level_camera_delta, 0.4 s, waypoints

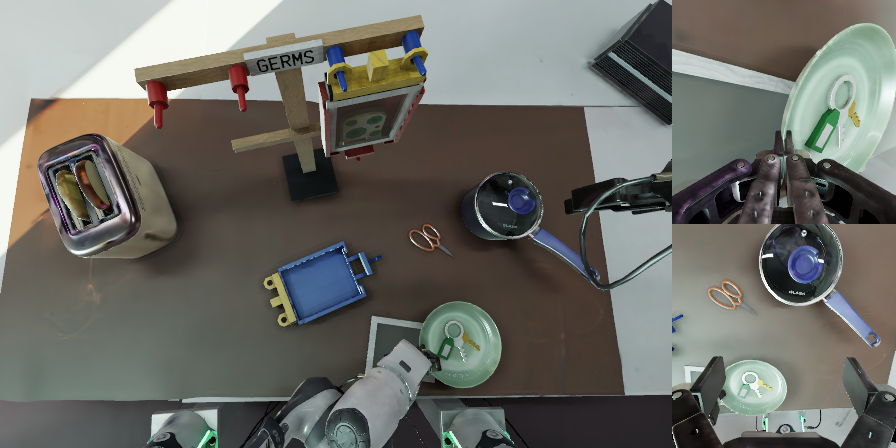R 390 393 84, 5 100 1, 100 -5 -1, 88. L 220 710 -200, 57 82 10, 81 -58 13, 4. Camera 763, 2 99 15, 100 -2 0

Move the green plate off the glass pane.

R500500500500500500501 L581508521499499499496
